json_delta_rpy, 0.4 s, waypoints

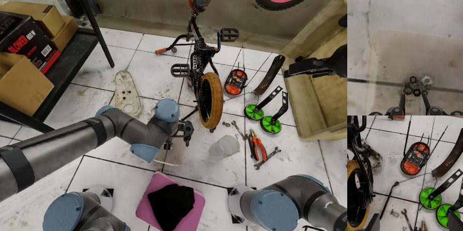R 373 -386 423, 48 2 -87, 1 -100 -2, 88. L 279 11 61, 0 0 -100, -99 10 0, 24. Camera 67 7 743, 45 -3 -89, -1 -100 3

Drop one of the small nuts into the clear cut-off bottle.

{"left": {"position": {"x": -5.5, "y": -33.4, "z": -39.3}, "rotation": {"roll": 0.1, "pitch": 0.0, "yaw": 0.0}}}
